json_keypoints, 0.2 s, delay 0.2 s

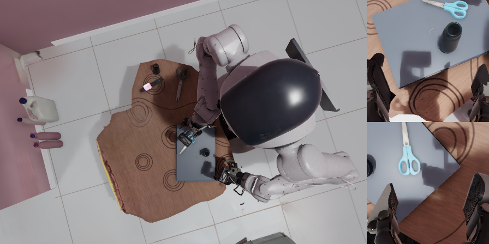R 269 -48 163, 48 15 -86, 31 -95 1, 83. L 223 192 189, 47 -59 -65, -79 -61 -1, 96. Camera 301 -39 1398, -3 -5 -100, -87 50 0
{"right": {"points": [211.4, -65.7, 266.7, 253.0, 1.3, 162.5, 285.5, -96.7, 163.6]}, "left": {"points": [166.7, 263.6, 267.0, 177.5, 156.6, 188.1, 269.2, 228.0, 189.6]}}

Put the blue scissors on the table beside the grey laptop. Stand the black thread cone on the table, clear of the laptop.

{"right": {"points": [200.1, -39.4, 234.8, 235.0, 24.7, 127.5, 268.2, -68.2, 128.2]}, "left": {"points": [155.0, 248.0, 243.2, 157.8, 143.1, 163.1, 250.3, 203.4, 163.4]}}
